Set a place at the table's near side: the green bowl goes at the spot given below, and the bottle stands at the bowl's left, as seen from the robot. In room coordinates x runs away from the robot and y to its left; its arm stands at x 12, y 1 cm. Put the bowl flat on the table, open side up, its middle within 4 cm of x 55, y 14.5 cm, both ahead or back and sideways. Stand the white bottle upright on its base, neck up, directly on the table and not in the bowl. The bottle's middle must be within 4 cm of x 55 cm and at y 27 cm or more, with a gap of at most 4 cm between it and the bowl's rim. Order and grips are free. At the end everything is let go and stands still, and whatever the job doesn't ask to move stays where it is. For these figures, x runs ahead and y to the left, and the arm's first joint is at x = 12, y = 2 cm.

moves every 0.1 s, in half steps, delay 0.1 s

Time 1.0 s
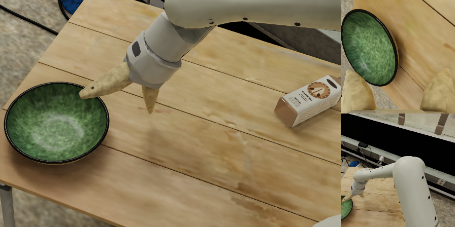C551 R493698410451586484418448476150e588582371

hold
R493510498500500500460
R488520495500498500460
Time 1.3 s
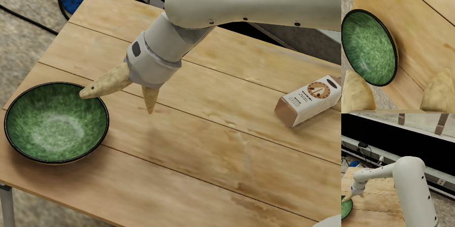C551 R493698410450585484418448476143e588583371

R485526491500498500460
R488522493500498500460
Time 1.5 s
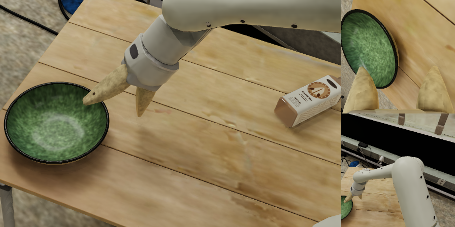C551 R492700410450585484418448476111e587584372

R488522493499500498460
R486526493500500500460
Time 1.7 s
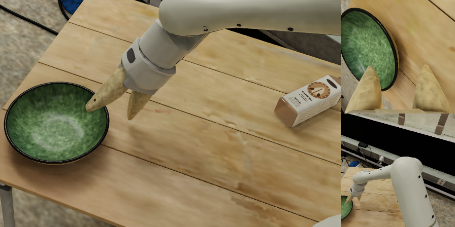C551 R491702410450585484418448476081e586585373

R483528492500498500469
R492520494499498498484
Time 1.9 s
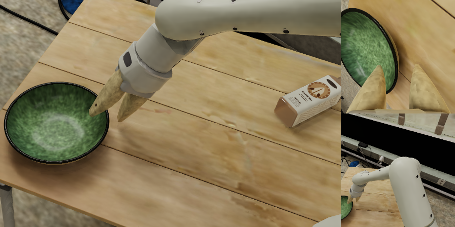C551 R489705409450585484418448476052e584586374

R492514494499500498495
R493514496
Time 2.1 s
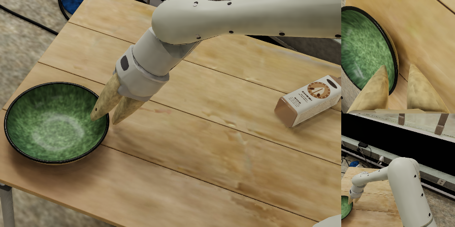C551 R489706409451586484418448476043e583587375

R495510495500498500460
R497504497500498500460
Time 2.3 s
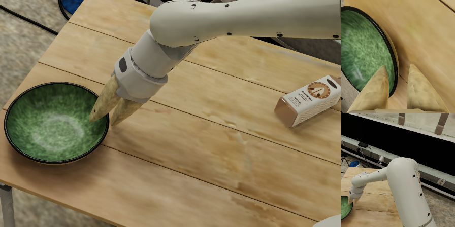C551 R488708408451586484418448476035e583587375

R499502498500500500473
R500502500500500500492
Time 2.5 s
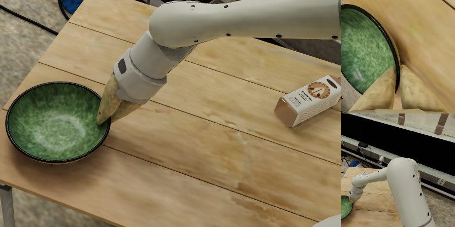C551 R488708408451586484418448475009e583587376

R500500500500500500492
R500500500500500500492
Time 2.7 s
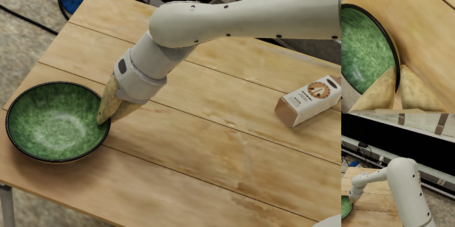C551 R488708408451586484418448475009e583587376

R502482499
R502466499
R520438497
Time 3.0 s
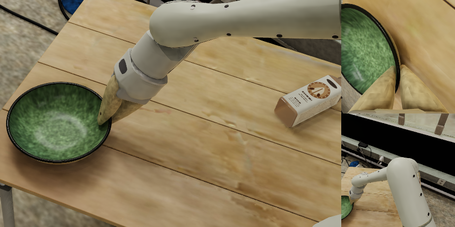C551 R488707408451586484418449475009e583586375

R534418497
R565412495
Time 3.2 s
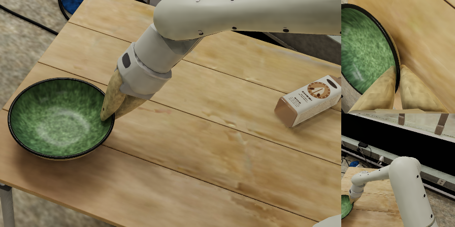C551 R491701407452586483418449475009e586583372

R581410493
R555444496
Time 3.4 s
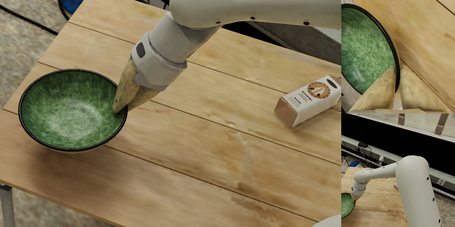C551 R498693406451586483418448475006e591578367

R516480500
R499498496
